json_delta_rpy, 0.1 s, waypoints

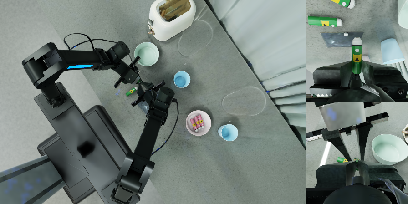R 342 96 133, 0 81 -59, 100 1 1, 4. L 342 114 108, 27 -73 -63, 96 25 13, 17. Camera 304 -56 1131, 4 5 -100, 82 -58 0

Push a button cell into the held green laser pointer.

{"right": {"position": {"x": -4.1, "y": -2.7, "z": -12.7}, "rotation": {"roll": -2.6, "pitch": 0.8, "yaw": -0.4}, "grip": 0.04}, "left": {"position": {"x": -1.2, "y": -14.1, "z": 16.0}, "rotation": {"roll": -4.8, "pitch": -1.9, "yaw": -3.6}, "grip": 0.00}}
